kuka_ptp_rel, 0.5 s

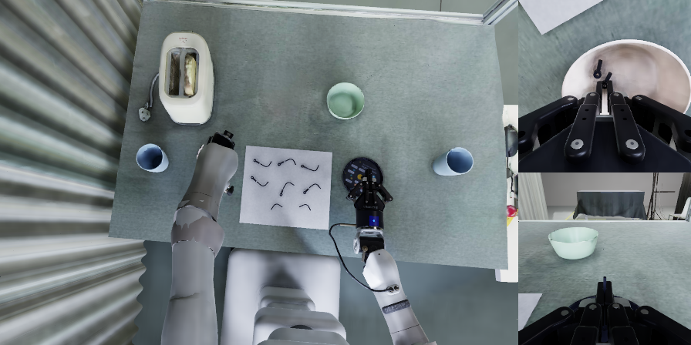R joints -6 -4 24 -71 74 20 -10, 466 -178 60, 99 -2 -17, -2 -100 0, 4. L joints -73 6 -153 -25 -57 -40 14, 507 268 20, 13 12 -98, -90 44 -6, 8. Camera 298 130 1049, 15 1 -99, 6 -100 0

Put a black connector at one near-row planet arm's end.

R: GRIP(0.0)
L: PTP_REL {A1 -9.75, A2 4.54, A3 2.03, A4 -17.71, A5 3.34, A6 1.99, A7 -9.27}
L: GRIP(5.5)
